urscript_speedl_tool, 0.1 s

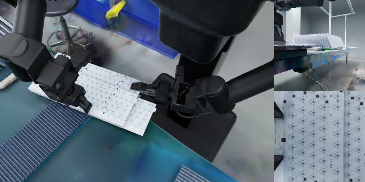R -197 675 370, 5 100 9, 92 -1 -39, 66. L -5 685 451, -97 0 23, 0 100 0, 3. Camera 706, 0 84 54, 100 0 0

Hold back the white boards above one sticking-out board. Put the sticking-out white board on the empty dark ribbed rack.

speedl(in_tool([0.000, 0.000, 0.000, 0.00, 0.00, 0.00]), a=5) # right
rq_move(102) # right
speedl(in_tool([0.000, 0.000, 0.000, 0.00, 0.00, 0.00]), a=5) # left
rq_move(255) # left
